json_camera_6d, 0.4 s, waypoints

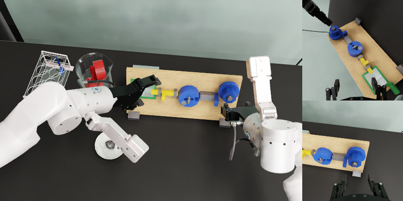R 210 17 922, -6 -27 96, 100 -6 5, 47. L -10 -19 912, 65 -12 75, -53 63 57, 71. Camera 1007, 0 -44 -90
{"right": {"position": [0.210, 0.017, 0.922], "rotation": [-0.040, -0.962, -0.269, 0.997, -0.056, 0.051], "gripper": 0.047}, "left": {"position": [-0.010, -0.019, 0.912], "rotation": [0.537, 0.769, -0.346, -0.535, 0.628, 0.565], "gripper": 0.071}}

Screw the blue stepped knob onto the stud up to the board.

{"right": {"position": [0.204, 0.022, 0.924], "rotation": [-0.542, -0.791, -0.284, 0.838, -0.484, -0.252], "gripper": 0.046}, "left": {"position": [-0.011, -0.019, 0.912], "rotation": [0.539, 0.768, -0.345, -0.534, 0.629, 0.565], "gripper": 0.071}}
